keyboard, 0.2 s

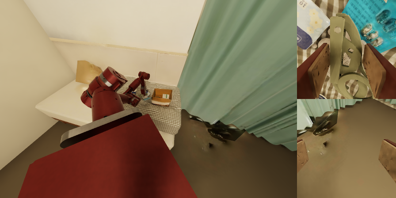R 711 639 -156, 70 60 38, 48 0 -88, 74. L -31 720 752, 13 99 5, -6 6 -100, 33. Base. Head 63 45. Camera 794, 2 73 68, 100 -2 0

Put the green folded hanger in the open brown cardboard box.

L> d40 r55 s1 i1 e5 l2 x33
